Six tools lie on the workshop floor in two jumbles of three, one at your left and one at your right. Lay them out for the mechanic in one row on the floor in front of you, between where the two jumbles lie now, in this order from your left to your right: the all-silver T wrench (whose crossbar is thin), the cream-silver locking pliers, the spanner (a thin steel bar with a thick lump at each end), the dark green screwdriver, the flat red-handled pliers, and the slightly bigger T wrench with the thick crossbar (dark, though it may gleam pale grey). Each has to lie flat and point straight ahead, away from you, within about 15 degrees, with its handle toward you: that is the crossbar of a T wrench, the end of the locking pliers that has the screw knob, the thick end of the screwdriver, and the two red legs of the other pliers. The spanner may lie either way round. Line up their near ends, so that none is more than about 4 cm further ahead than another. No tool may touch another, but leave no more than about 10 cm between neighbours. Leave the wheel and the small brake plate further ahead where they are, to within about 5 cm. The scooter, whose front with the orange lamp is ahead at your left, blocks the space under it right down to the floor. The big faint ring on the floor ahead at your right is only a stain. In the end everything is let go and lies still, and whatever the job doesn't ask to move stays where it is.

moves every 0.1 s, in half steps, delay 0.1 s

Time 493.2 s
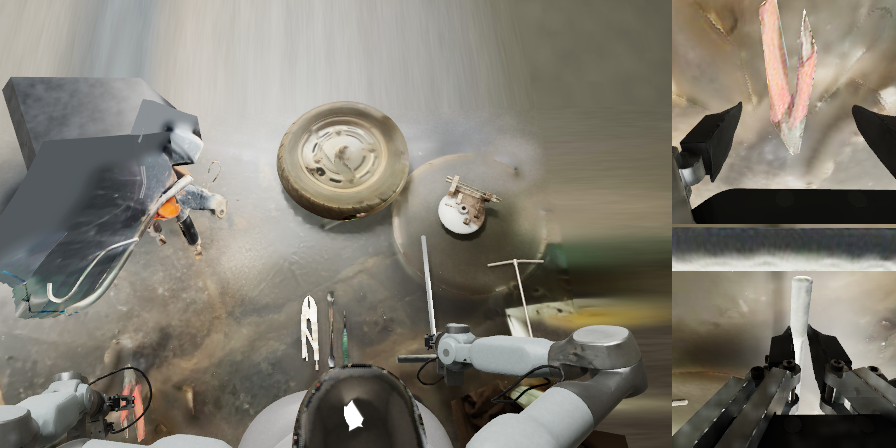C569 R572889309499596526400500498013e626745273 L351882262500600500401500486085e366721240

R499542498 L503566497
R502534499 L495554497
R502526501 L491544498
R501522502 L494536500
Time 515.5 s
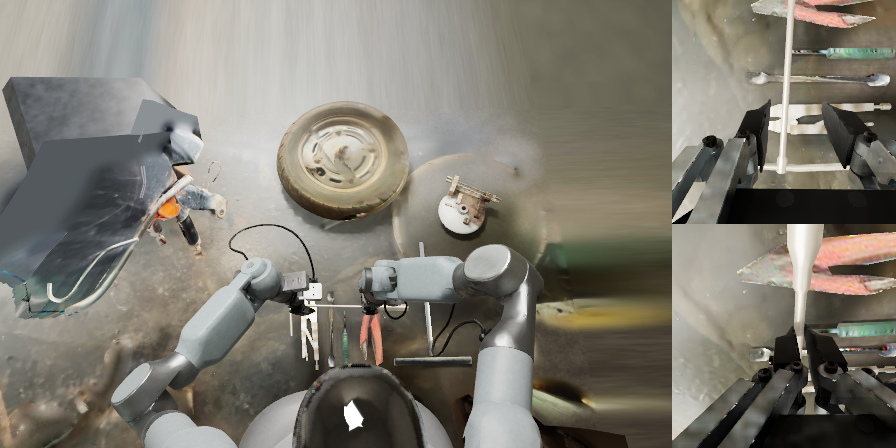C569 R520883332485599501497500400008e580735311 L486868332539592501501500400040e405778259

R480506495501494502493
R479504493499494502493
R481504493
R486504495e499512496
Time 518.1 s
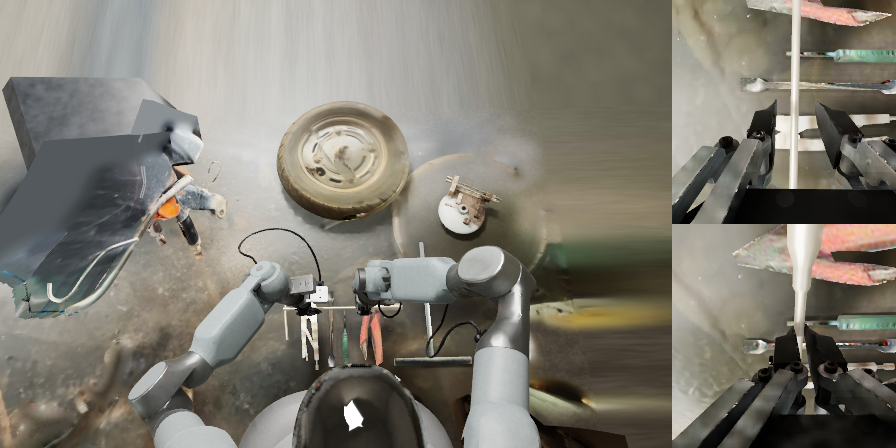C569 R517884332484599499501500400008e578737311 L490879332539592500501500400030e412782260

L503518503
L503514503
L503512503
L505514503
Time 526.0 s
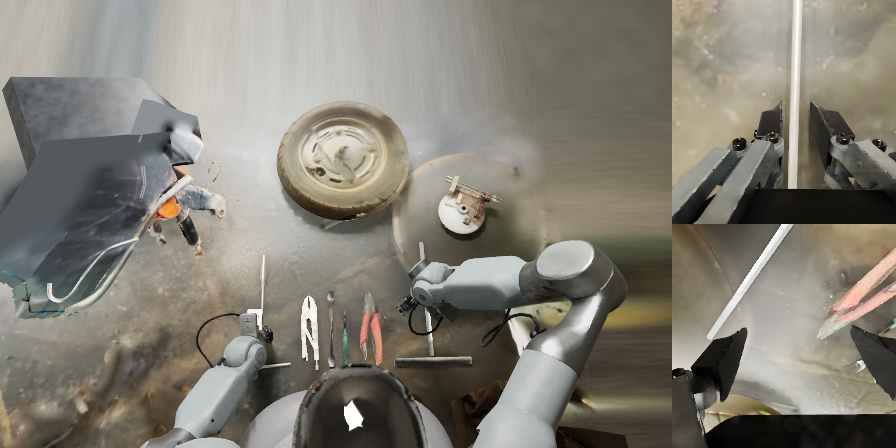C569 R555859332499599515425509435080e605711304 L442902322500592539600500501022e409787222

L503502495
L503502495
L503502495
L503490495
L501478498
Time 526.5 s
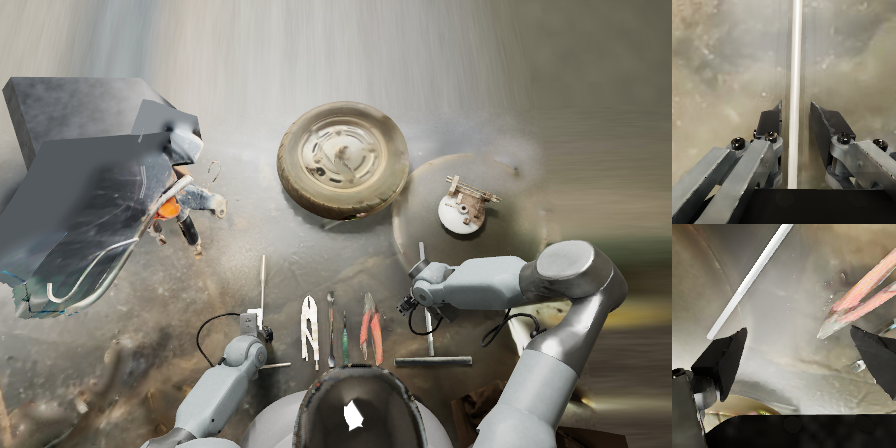C569 R556859332499599515425509435080e605711304 L442902322500592539600500502022e408787222

L500446500
L498418501e453470494
L503402505e444462499
L508398506
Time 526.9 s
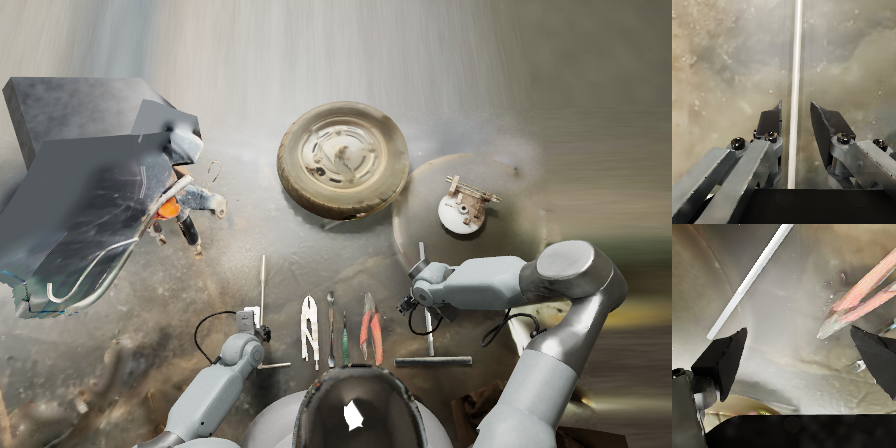C569 R556859332499599515425509435080e605711304 L441890321499593538600500503022e403783220

L511400503
L507400502e457464501
L505408505e452460513
L506418507
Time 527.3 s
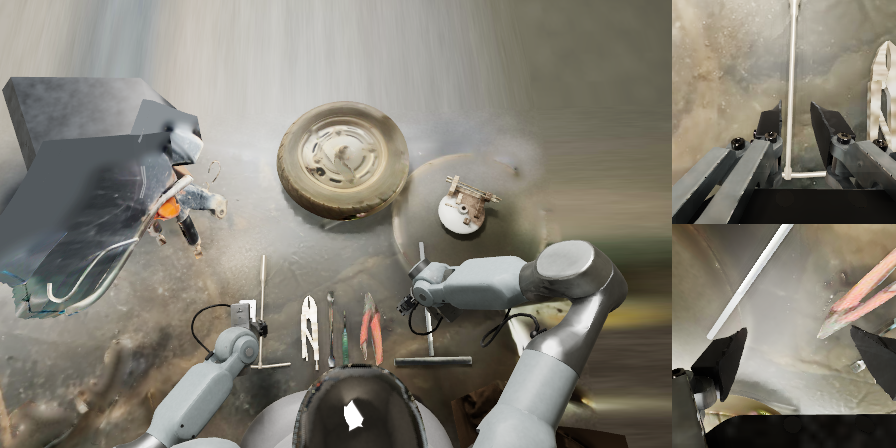C569 R556859332499599515425509435080e605711304 L442871321499593538600500503022e395777220

L506440500
L502456501e469470517
L502478499e474474519
L501492502
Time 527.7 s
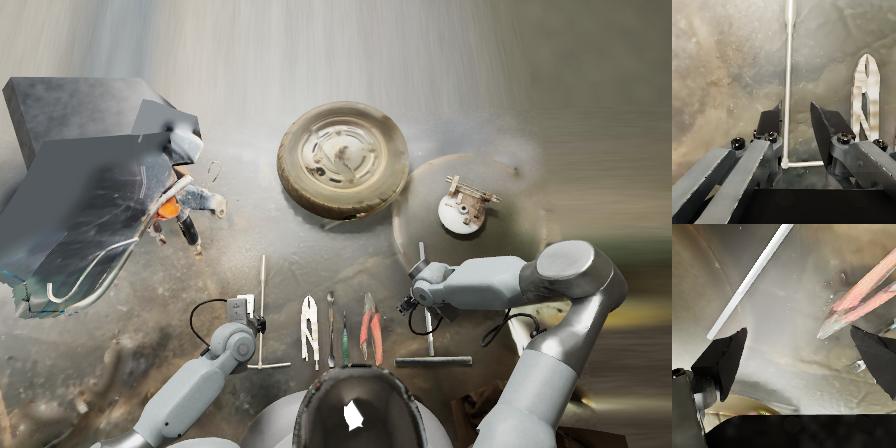C569 R556859332499599515425509435080e605711304 L442859322500592538600500502022e389772222

L503502497
hold
hold
hold
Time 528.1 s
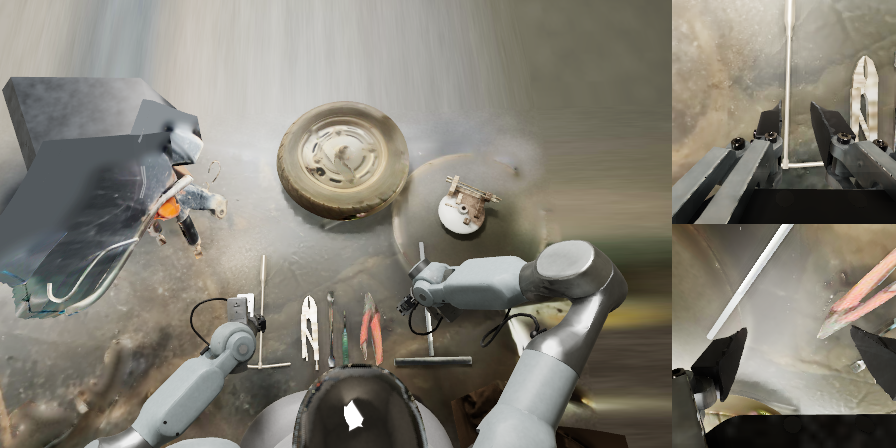C569 R556859332499599515425509435080e605711304 L443859322500592539600500502022e388771223

hold
hold
hold
hold
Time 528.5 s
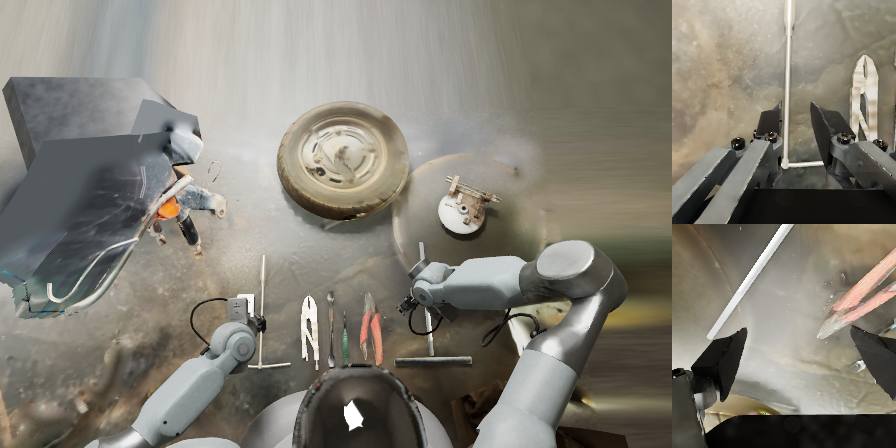C569 R556859332499599515425509435080e605711304 L443859322500592539600500501022e388771223

hold
hold
hold
hold
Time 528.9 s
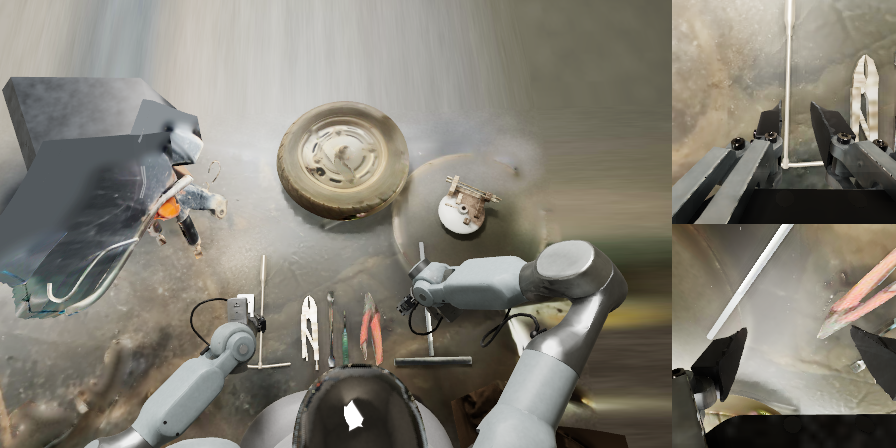C569 R556859332499599515425509435080e605711304 L443859322500592539600500502022e388771223

hold
hold
hold
hold
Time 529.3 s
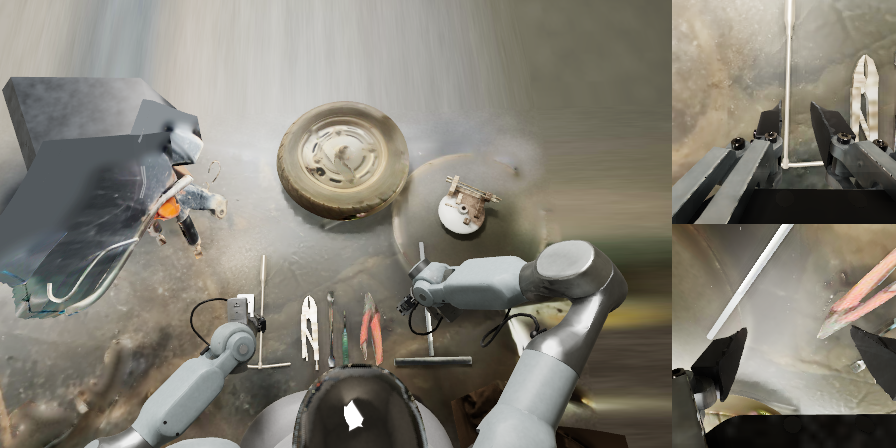C569 R556859332499599515425509435080e605711304 L443859322500592539600500502022e388771223

done
